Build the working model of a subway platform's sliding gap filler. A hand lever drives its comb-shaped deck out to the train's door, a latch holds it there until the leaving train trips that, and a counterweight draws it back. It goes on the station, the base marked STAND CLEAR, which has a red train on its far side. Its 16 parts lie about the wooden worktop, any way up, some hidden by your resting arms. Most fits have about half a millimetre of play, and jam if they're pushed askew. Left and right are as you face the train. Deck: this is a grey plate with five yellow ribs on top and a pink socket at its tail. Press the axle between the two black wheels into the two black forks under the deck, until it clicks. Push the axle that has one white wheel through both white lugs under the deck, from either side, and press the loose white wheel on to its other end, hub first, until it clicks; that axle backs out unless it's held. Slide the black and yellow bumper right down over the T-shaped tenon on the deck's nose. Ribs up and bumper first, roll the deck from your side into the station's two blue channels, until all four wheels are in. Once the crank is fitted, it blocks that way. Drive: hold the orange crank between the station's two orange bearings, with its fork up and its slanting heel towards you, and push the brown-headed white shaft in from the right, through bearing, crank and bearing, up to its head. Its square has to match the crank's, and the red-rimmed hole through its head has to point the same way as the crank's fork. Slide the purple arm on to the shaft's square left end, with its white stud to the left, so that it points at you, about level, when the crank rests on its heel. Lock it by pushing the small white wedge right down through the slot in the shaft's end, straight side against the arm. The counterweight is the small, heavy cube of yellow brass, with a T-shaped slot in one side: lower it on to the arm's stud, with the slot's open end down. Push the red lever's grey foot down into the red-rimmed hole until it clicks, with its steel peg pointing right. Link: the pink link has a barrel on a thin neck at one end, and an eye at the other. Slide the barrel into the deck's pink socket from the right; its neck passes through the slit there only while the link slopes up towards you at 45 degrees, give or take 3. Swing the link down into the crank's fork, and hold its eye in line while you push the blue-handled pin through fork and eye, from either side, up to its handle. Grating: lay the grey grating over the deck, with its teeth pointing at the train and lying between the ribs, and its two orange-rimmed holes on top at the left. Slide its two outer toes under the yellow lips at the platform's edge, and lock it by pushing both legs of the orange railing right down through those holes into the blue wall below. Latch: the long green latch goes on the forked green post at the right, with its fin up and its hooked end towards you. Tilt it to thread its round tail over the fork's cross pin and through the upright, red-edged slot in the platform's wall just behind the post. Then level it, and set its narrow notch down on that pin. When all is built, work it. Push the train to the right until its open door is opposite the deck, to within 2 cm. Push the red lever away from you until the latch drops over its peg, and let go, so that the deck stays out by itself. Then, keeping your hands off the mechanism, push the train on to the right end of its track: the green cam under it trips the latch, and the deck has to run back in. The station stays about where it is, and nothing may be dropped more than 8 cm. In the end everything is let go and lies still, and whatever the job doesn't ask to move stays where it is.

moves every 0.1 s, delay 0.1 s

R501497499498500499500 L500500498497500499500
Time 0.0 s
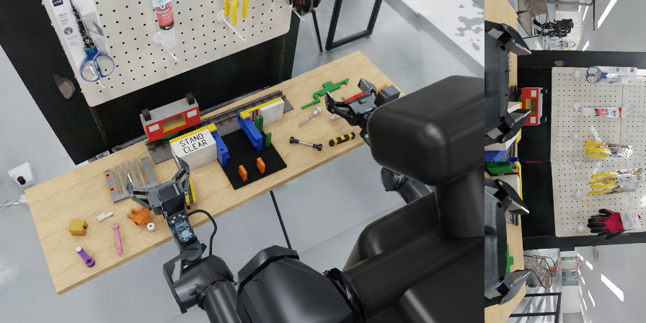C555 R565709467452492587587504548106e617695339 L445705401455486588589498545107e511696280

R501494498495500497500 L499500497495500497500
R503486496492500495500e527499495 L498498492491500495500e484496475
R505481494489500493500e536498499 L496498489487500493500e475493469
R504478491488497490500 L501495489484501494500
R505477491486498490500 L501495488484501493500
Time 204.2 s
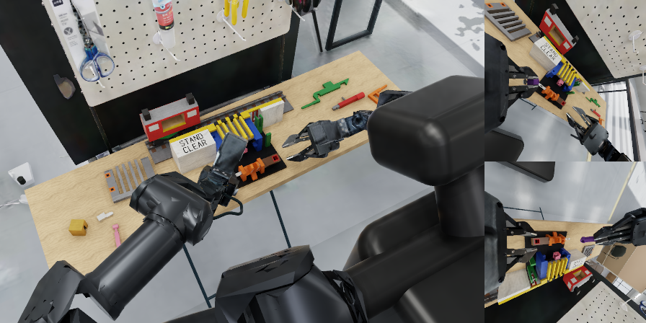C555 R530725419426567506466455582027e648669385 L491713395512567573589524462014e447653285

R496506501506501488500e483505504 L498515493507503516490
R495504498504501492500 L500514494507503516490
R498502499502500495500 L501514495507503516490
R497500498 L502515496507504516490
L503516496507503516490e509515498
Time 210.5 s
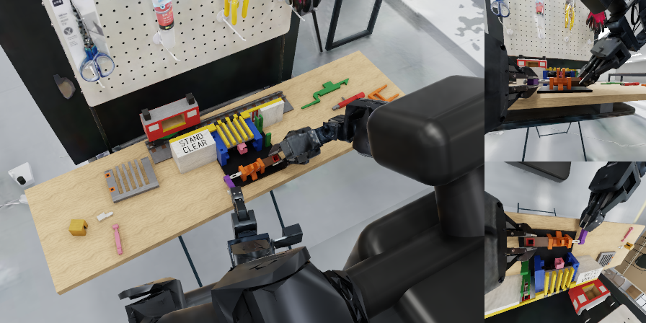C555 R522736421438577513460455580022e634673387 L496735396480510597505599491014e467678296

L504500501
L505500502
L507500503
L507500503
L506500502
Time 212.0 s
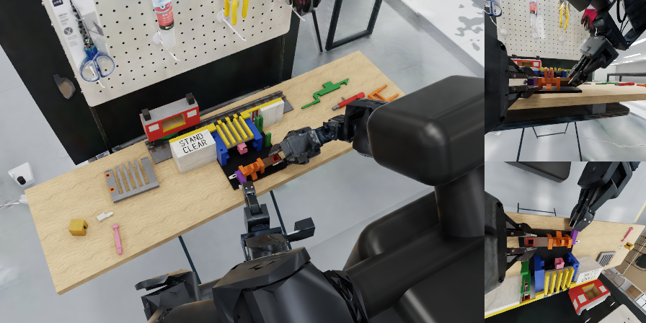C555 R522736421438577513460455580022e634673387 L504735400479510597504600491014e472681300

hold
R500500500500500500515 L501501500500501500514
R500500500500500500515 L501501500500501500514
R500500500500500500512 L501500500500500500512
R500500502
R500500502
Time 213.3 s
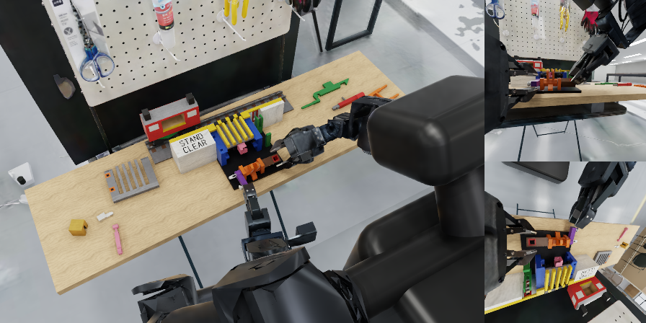C555 R524731419436576512461455580035e637673387 L504734395480511597505599490027e470680298

R499481488497505512500 L471501486487497494500
R494485484496505514500 L463496494487496494500
R492488484495505514500 L461494498487496494500
R495492489496504510500 L472493501491497496500
R493491488497504510500 L471493501491497496500
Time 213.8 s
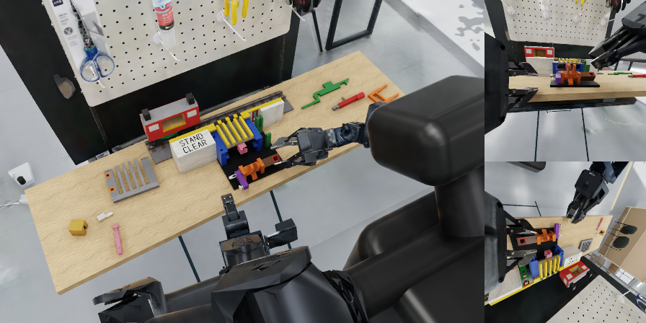C555 R521722414422561514478452585035e644675381 L490735389477536590517593467027e459670292

R490487486496505513500 L467497498487496494500
R492491486496503511500 L470493501492497496500
R493492488496504511500 L472492502492497496500
R491488487496505513500 L467497498487496494500
R493492488497504510500 L470492502492497497500
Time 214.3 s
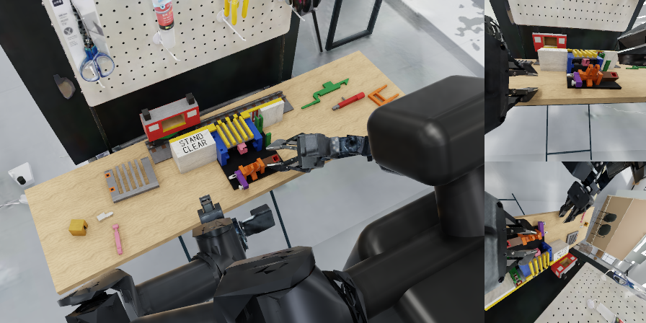C555 R516716408412543518495453588035e646679374 L476735387477557579528581449027e451660290

R493491488496504510500 L470492502492497497500
R490487487496505513500 L467498498487496494500
R492491488497504510500 L468493502492497496500e493486495
R493493487496503510500 L468493502492497496500e494488495
R491487488496505514500 L466498496487496494500
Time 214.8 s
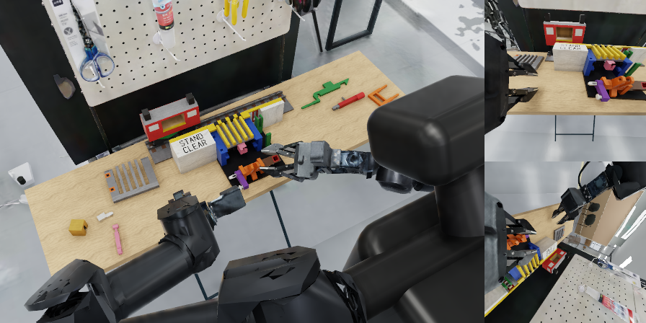C555 R512710402406526523511459590035e645683366 L462734387479573565538567436027e446651288

R493492490496504510500e494510480 L469495500491496497500
R492493488496503510500 L469493502492496497500
R490488488496505514500 L467497498487496494500
R492493489496504510500 L468494500491497497500
R492493487496504510500 L469494501491497497500
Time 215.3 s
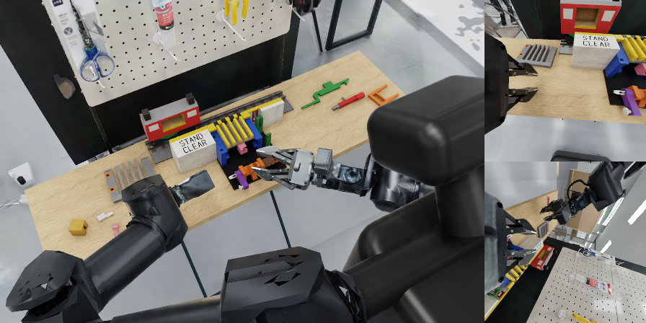C555 R507703397404506529526468591035e641688357 L447734385484587546547548426027e444645290

R490487487496505513500 L467499497487496494500
R491493487496503510500 L470495501491496496500
R491492488497503510500 L470495500491497497500
R491489487497505513500 L468498498487497495500
R491492487496504510500 L470497500491497496500
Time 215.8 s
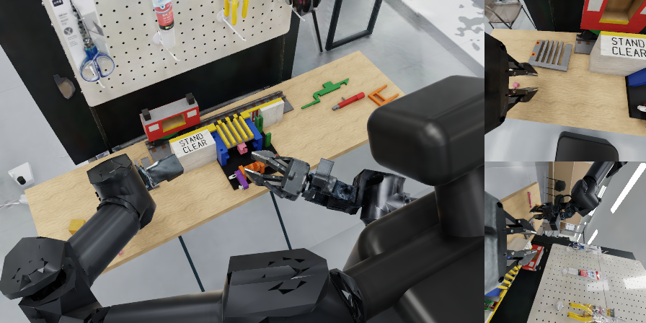C555 R503697391408487536538480590035e636692350 L433733383491596525555526421027e443642295

R492495489496503508500 L475496501493497497500
R494492492498503509500 L477499498491497497500
R494494491498502507500 L478498500492497497500
R495496493498502505500 L482498500494498498500
R496497495499501504500e495500504 L487498500497499499500
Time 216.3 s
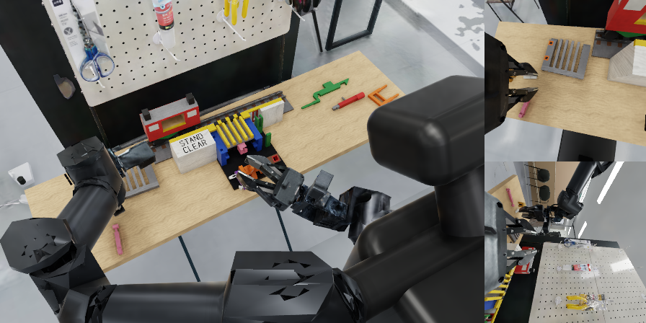C555 R499693387413475542546490588035e629694345 L422732382496599510560510421027e444641303

R497498497499501503500e497500508 L490499500497499499500
R498498499 L491499499496499498500
R499498498500500501500 L491499500497499499500
R499499498500500502500 L491499500498499499500
R498498498499501502500 L492499499497499499500
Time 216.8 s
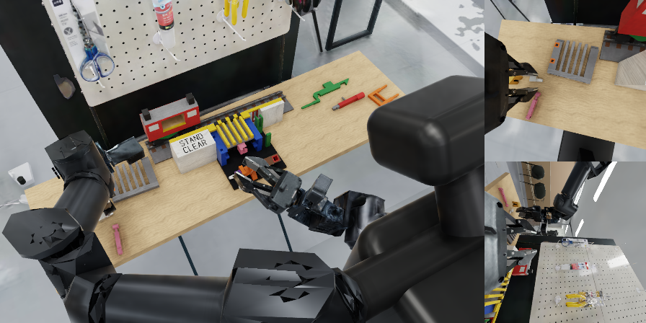C555 R498692385415472544547494588035e627694346 L417732382499600504562503421027e446641308

R498498498499501502500e497499508 L492499499497499499500
R499498498e499499511 L494499500
L496500500
hold
hold
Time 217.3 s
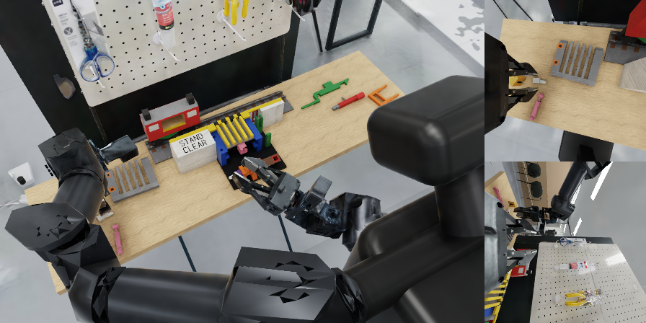C555 R498691384416470545548496588035e626694348 L415732382500600501563500422027e447642311

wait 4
L500506501500501500500
L500513502500503500500
L500512500
L500512498
L500512499
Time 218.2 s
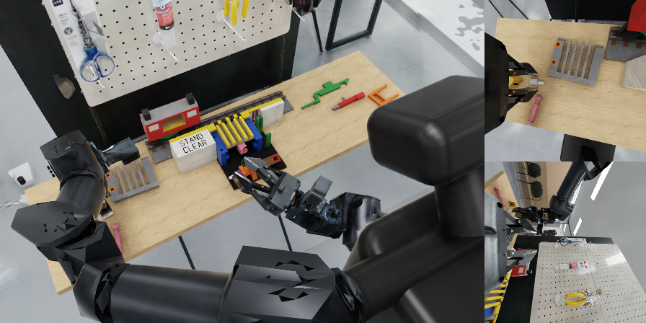C555 R498691385416470545548496588035e626694348 L414735383500600501560501420027e448643313

L501512498
L501511498
L501510499499501500500
L501509499
L501509498
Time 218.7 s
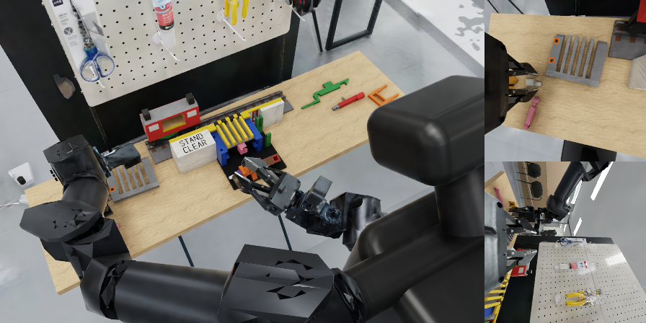C555 R498691385416470545548496588035e626694348 L414739383500600500560500420027e450645315

L501509498
L501506498
L501503498
L500502499
L500502499
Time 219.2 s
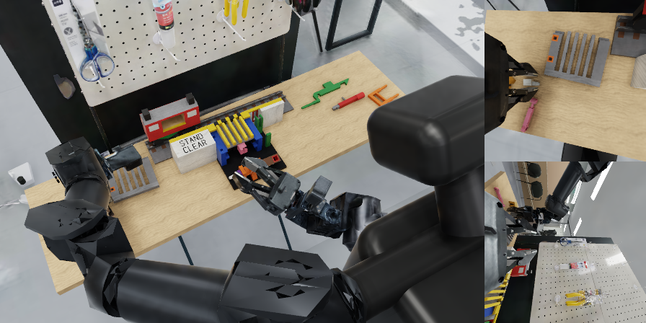C555 R498691385416470545548496588035e626694348 L414741383500600500559500420027e450646316

L501502498
L501502498
L500502498
L500502498
L501502498
L501502498
L500502498
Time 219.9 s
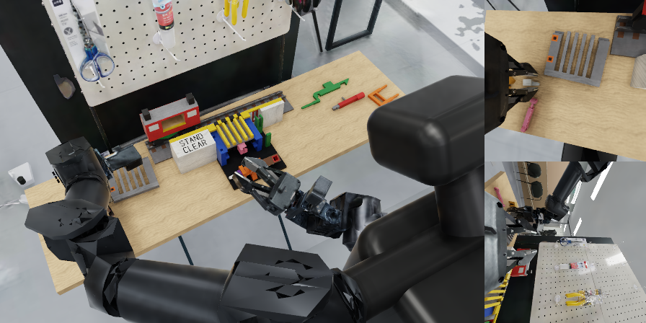C555 R498691385416470545548496588035e626694348 L414741383500600500559500419027e450646316

L500502498
L500502498
L500502498
L500502498
L500502498
L500502498
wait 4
L500500500500500499472
L500500500500500499472
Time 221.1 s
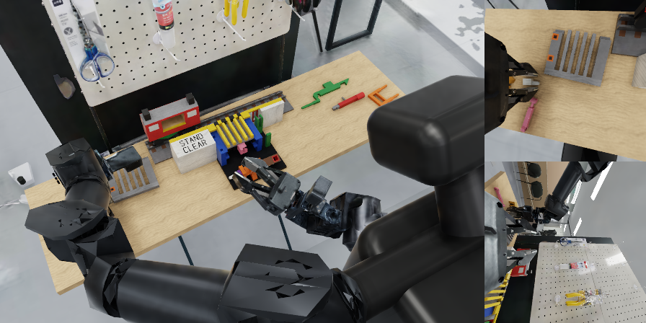C555 R498691385416470545548496588035e626694348 L414742382500600500559500420021e450647316

L501500501500500500484
L502500502500500500486
L502500501500500500486
L502500501501500500486
L502500501
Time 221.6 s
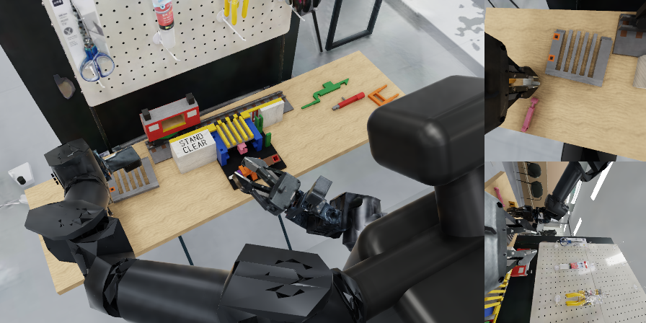C555 R498691385416470545548496588035e626694348 L414742382500600500560500420014e450647316

hold
hold
hold
R502502501498502501489 L501495501
R505504503496503502489 L501490501
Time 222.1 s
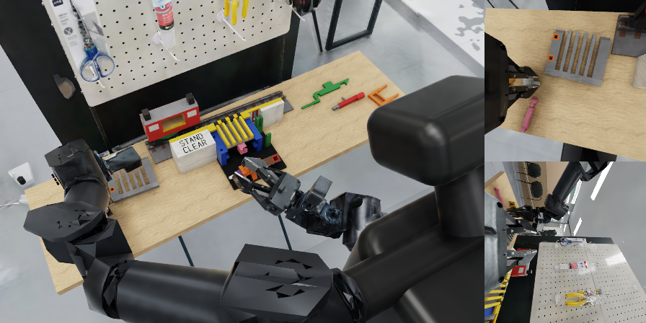C555 R498691385416470545549496587033e626694348 L415742382500600501560500420014e450646315

R509508505492506505492 L508482504500498498490
R514511508489509507500 L516476508500495496490
R513513506488508507500e495501492 L526478512501494494490
R511511506489508506500e496501496 L531482513501493493490
R508508504491506505500 L531486512500492492490
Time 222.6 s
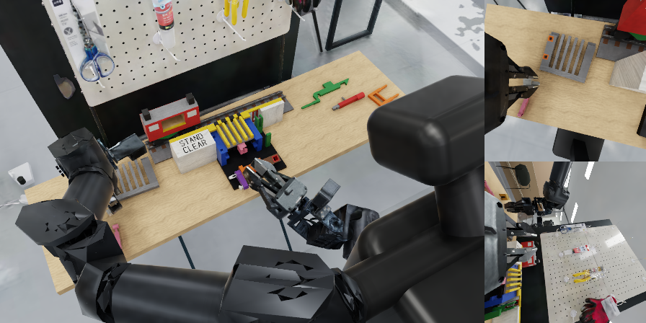C555 R504696389426470560559515579024e624695343 L423734384508600500566495425014e448643313

R509507503491506506500 L531486513500492492490
R510509504491507505500 L533487514501492492490
R510510505491507505500e495501497 L534487514501493492490
R506506503494504504500e497500505 L521491509501496496490
R504505502495503503500 L522492508500495496490
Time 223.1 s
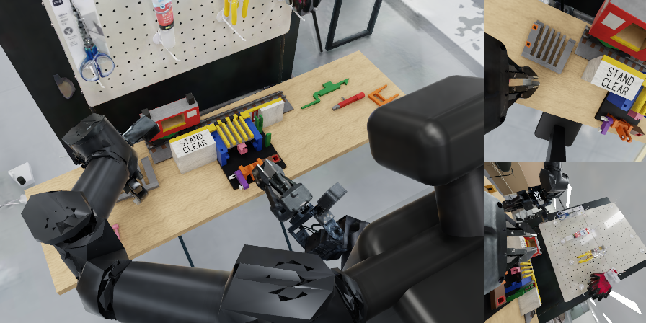C555 R510700391437474573565533568024e622695340 L439728389522598502575484435014e449643315

R509506505493506504500 L529491509500492493490
R510508504491507505500 L535489513501492492490
R506506502494504504500e495500503 L521493508500496495490
R506506503494504504500e495500506 L522493508500496495490
R507506505493505505500 L528491509500492493490
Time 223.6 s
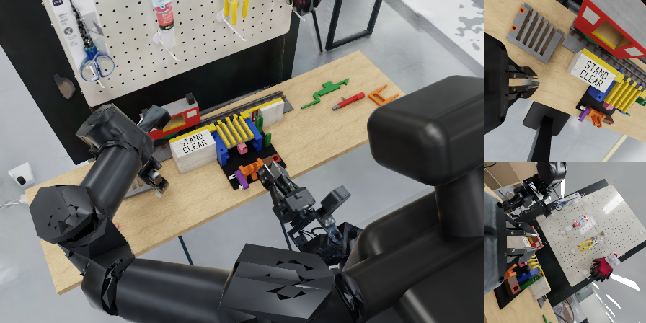C555 R514703393446479581568546557024e620695339 L452725392532595504580476445015e450644317

R509507505492506505500 L535488512500492492490
R505505502494504503500 L522493508500496495490e505509503
R506505503494505503500e495500504 L522493509501496495490e506510503
R508506504493506505500e494500505 L530492509500492492490
R506505504494505505500 L536489511500492491490
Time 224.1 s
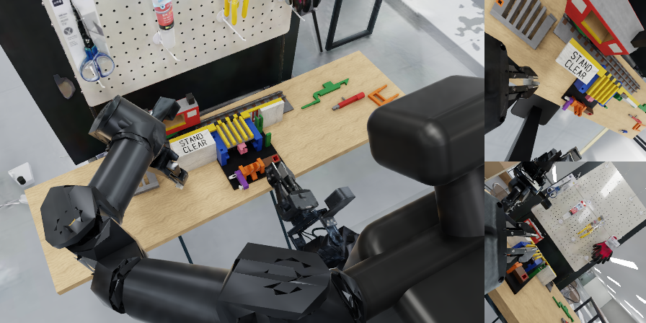C555 R518706396456486589569557544024e617695339 L466721396542591508583466455015e452647319

R504504502495503503500 L522493508501495495490
R502502501497502502500 L522493508501495495490
R503502501497502502500e497500507 L529491509500492492490
R504503502496503502500e497500509 L536488511500492491490
L522493507500495494490
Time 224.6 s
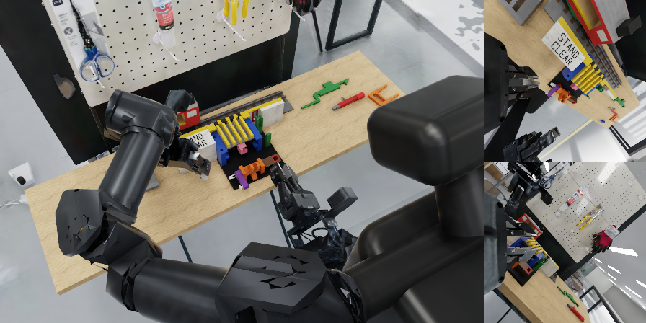C555 R521709397462491592569564534024e616695340 L480716400551585514583456466015e456652321

L523492508501495494490
L528491509500492493490e509509505
Re499499509 L537489511500492491490e512512507
Re498499511 L519493508500495495490
R498498500 L522493508500495493490
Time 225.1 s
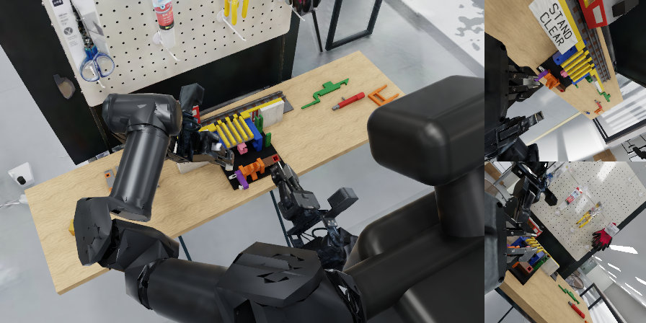C555 R521709397463492593568565533024e615695343 L494712404558579520581446476014e461658324

L528491509500492493490
L536489510500491490490
L519494507500494494490
Re498499509 L517496506500495495490
Re498499511 L520494506500495495490e505506499
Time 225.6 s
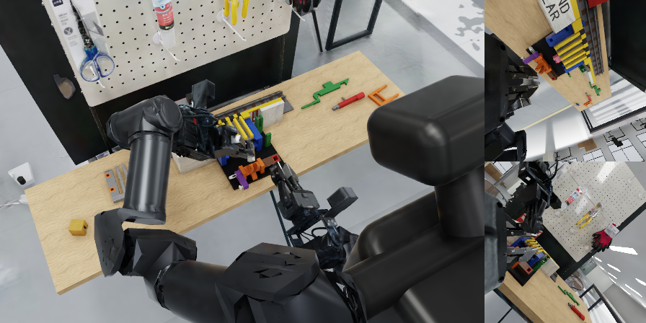C555 R521709397463492592568565533024e615695344 L506708408564572527577438485015e467664325

R499499501 L521495505499495494490e502504498
L513499504499496497490
L510499503499497497490
L510498503500498497490
L507498503500498498490e493496496
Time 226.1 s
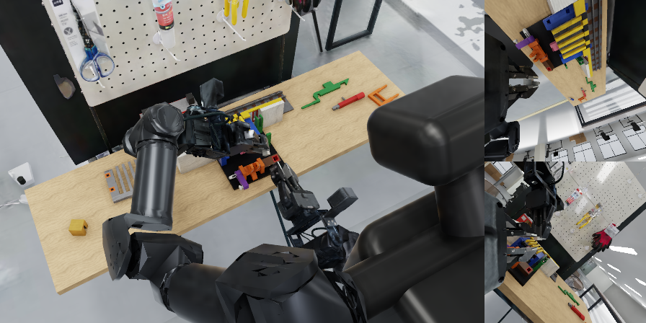C555 R521709397462492592568565534024e615695347 L515706410567567531573432491014e469666324

Re498499508 L507498503500498498490e489493496
Re498499510 L504500501
R498498501 L506498502500499500490
L506497503500498499490
L505499502e494495497
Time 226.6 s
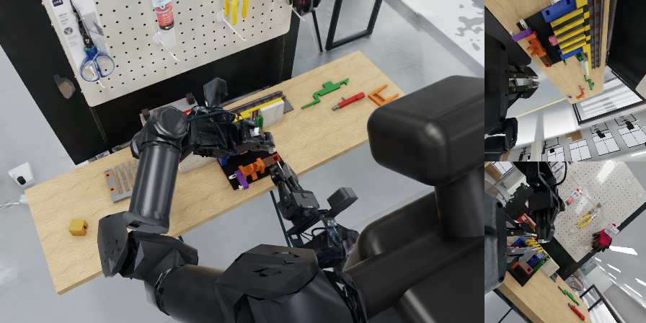C555 R521709397462491592568565534024e614694349 L518705411568565533571430494014e467666323

L503499501e493494498
hold
hold
L499499502
L499499502
hold
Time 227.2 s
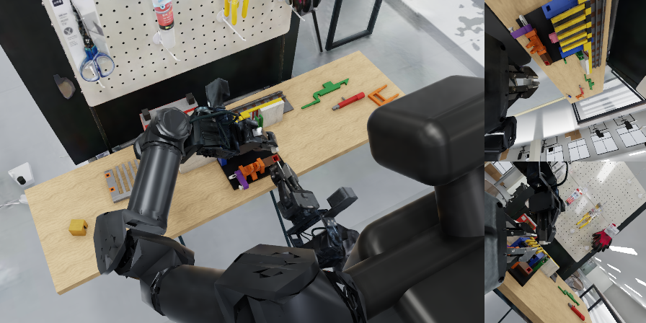C555 R521709397462492592568565534024e614694349 L519705411568565534570429494015e466665323

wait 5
R498500506
R496499513
R497498509
R496498508
R496499509
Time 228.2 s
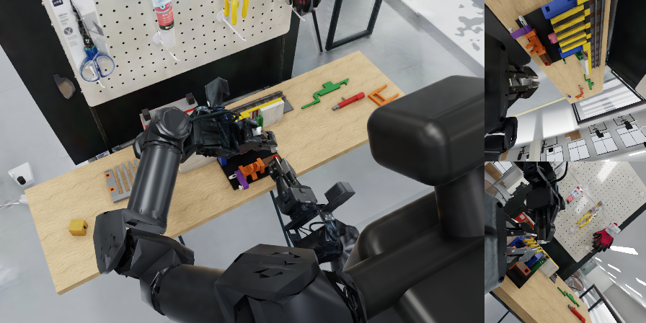C555 R520709401462492592569565533024e613694351 L519705412568565534571429494015e466664323

R496497509
R497497508
R497498507e496497510
R497498507e496497511
R496497507
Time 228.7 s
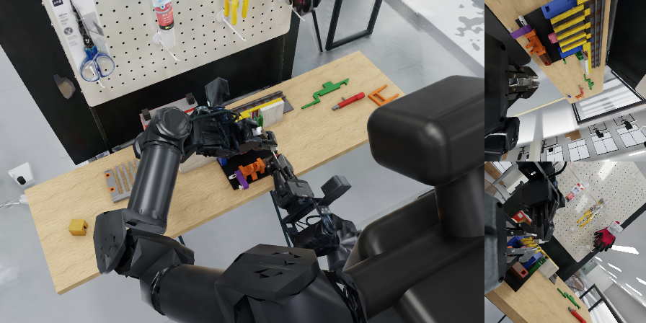C555 R518709405463492592568565533024e611693354 L519705412568565534571429494015e466664323

R498499507
R499499503
hold
hold
hold
R499499500500499500476
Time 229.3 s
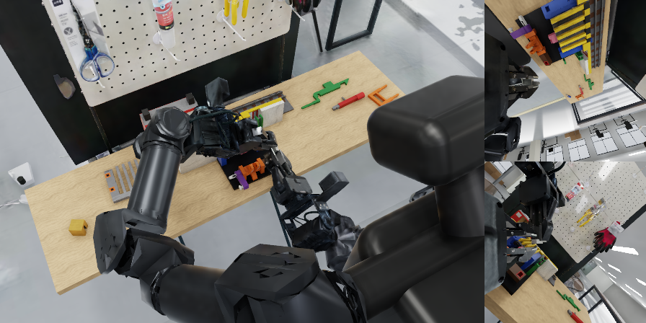C555 R518708407463492592568565533024e610693356 L519705412568565534571429494015e466664323

R499499500500499500476
R501500501500500500487
R500500500501500500492
R500500500501500500492
R500500500500500500492
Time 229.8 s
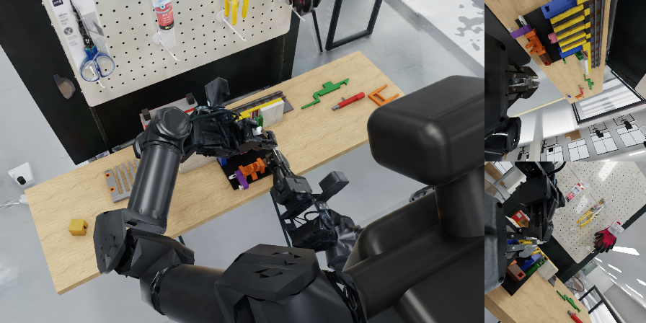C555 R518708407462492592568565534009e611693356 L519705412568565534571429494015e466664323

hold
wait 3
L500500500500500500515
L500500500500500500515
L500500500500500499512
hold
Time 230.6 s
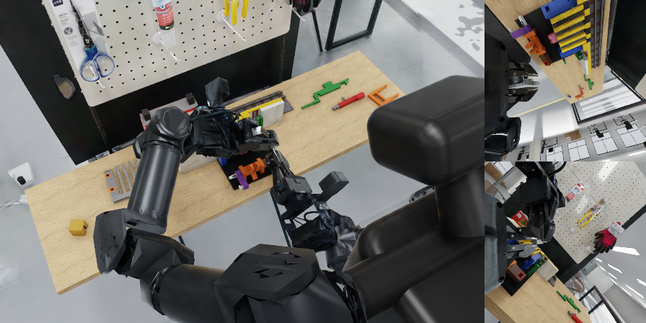C555 R517708407462492592568565534009e611693356 L519705412568565534570429494026e466664323

hold
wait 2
L495496497
L490491495
L480490488501499500500
R499500500499500501491 L473490483501498500500
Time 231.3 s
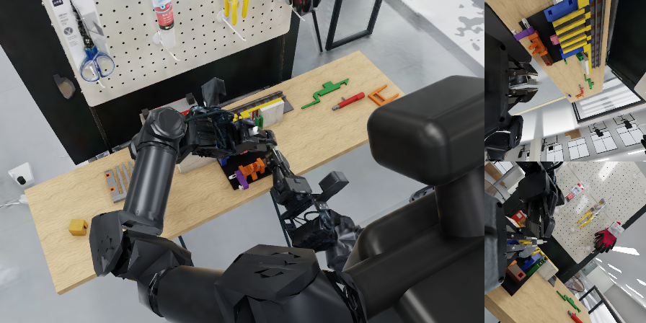C555 R518708407462492592568565534009e611693356 L516702410569564534570429494028e464664321

L481496487e482491482
R497499499495500501491 L485507485500497500500e484495477
R495499498492501502491 L483515478500496500500
R495498497492501502491 L480519475500495500500
R494499497490501502491e498498507 L486523476500495499500
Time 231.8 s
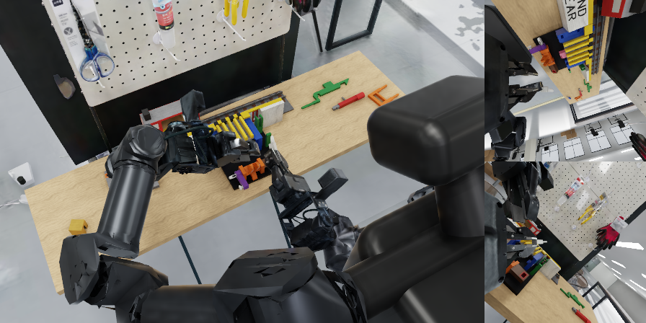C555 R517708407463498593567568528009e610693356 L506704402567563539569428497028e457662309

R493498497488501503491e497498508 L490527477500494498500
R491496498489500504491 L492531476500494498500
R494497498493500502491 L495520484499497499500
R494498497493500502491 L501522487499497499500
R493499497489500503491 L504527489501495498500
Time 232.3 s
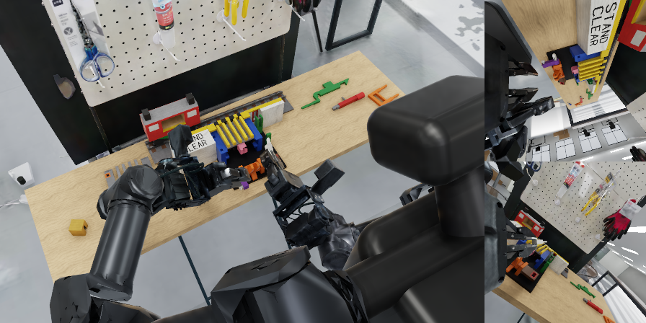C555 R514708406465513593565575514009e609692358 L502715393565561545568427502028e455666295

R491498497488501503491 L506536483500494498500
R494497499493501502491 L504523488499496498500
R494498499493501503491 L509522491499497498500
R493501498489501503491 L512527496501496499500
R491499497488501503491 L519534492500496498500
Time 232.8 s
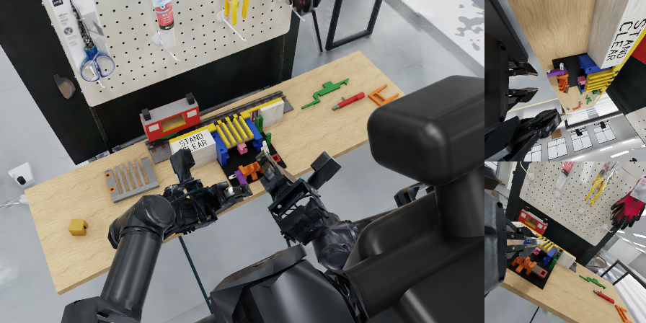C555 R511709405465528589562579499009e608692358 L503728389562559551566425507028e459671287

R494498498493500502491 L515522493499497498500
R494499498492500503491 L515522495499497498500
R493502497488501503491 L517526500500496499500
R491500497488501503491 L522530496499497498500
R489501497486501504491 L519524497499498498500
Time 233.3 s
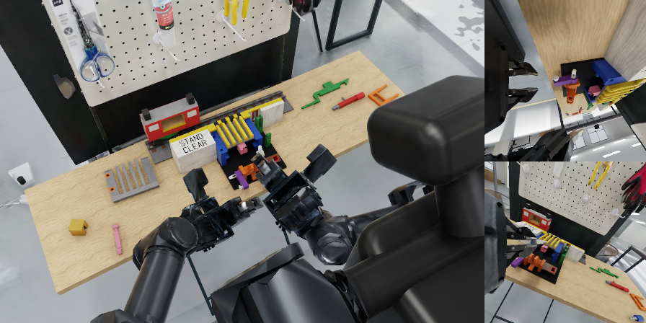C555 R509710404465543583558580483009e605692358 L511741388560558556564424511028e465677284

R489502496482502505491 L515519499500498499500
R488502496481502505491 L509510500
R487503496482502505491 L505504498
R487504496482502505491
R487505495481502505491
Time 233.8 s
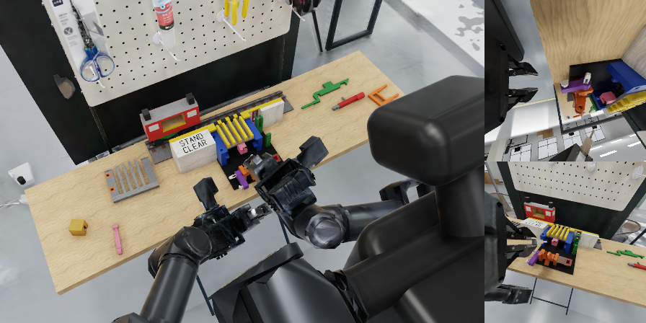C555 R503713402464565567551574456009e601691358 L516747388559557557563423512028e468680284

R488506496482502505491
R488507496482502505491
R487508496481502505491e491494511
R488508496482502505491e492493514
R492501501492500503491
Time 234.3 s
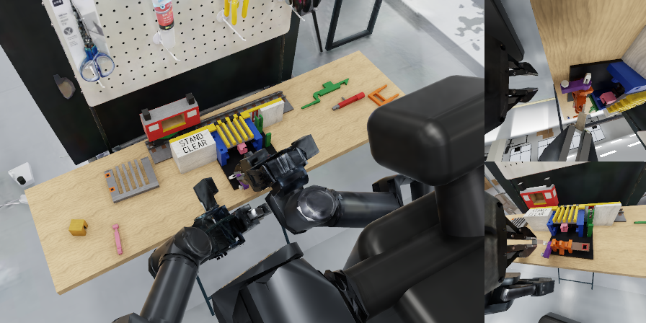C555 R498719399459581541543557430009e596689358 L516747387559557557563423512028e469680284

R495503503495500502491
R495508501493500502491
R496508501494501501491e497494514
R496506499495501501491e498493517
R497500503
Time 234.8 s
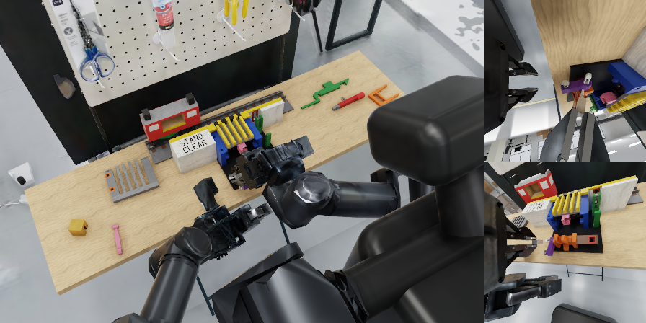C555 R495723399456585531540549422009e595688362 L516747387559557557563423512028e469680284

R498502503
R498506502499500500491
R498507502e500495511
R498504501498500500491e500494514
R499499503
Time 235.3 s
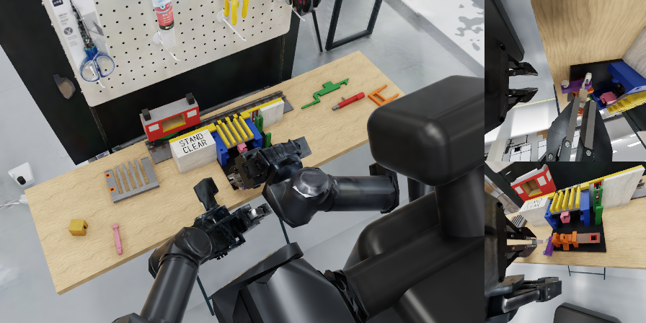C555 R494725400456585529539547421009e594686366 L516747387559557557563423512028e469680284

R499498502
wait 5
R500501500
R500501501
R499500502e499495510
R499500502e499494512
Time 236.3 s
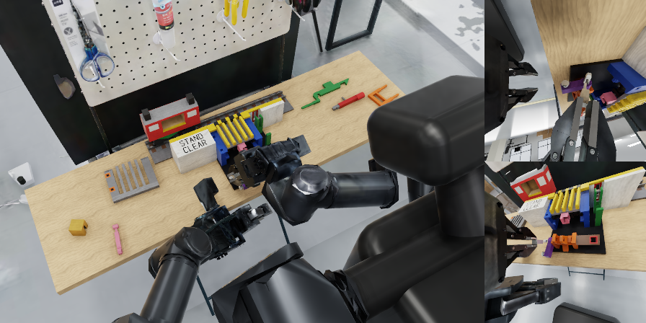C555 R494725400456585528540547421009e594685368 L516747387559557557563423512028e469680284

R499497504500500500491
R499498502
R499499502
hold
R499500501e499495508
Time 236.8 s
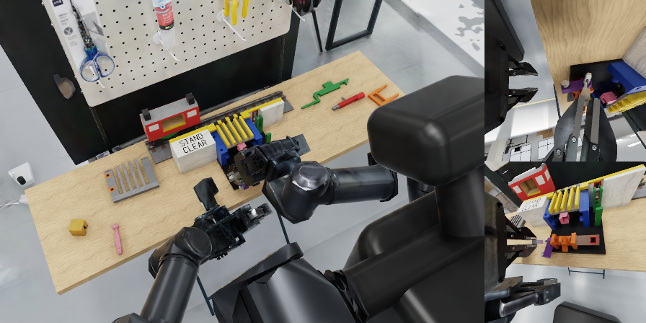C555 R494725401457586528540546421009e594683371 L516747387559557557563423512028e469680284

Re499494510
R499497503
R499498501
hold
hold
